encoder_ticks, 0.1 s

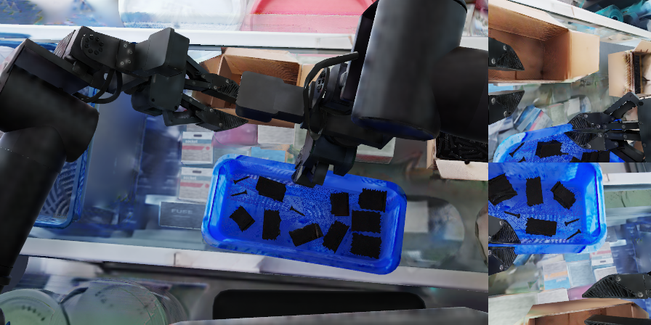R joints -59 -25 78 -107 -52 79 19, 304 20 62, -16 29 -95, 97 -16 -21, 2. L joints -18 35 -26 -88 -7 7 -78, 400 116 64, -8 -70 -71, -99 12 0, 25. Camera 152 -4 860, 21 13 -97, 3 -99 -13
1374,1761,2931,832,1461,2948,2269,2,1838,2444,1753,1044,1971,2125,1163,25

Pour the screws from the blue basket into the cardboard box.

1496,1709,2764,763,1366,3010,2127,0,1838,2444,1753,1044,1971,2125,1163,24
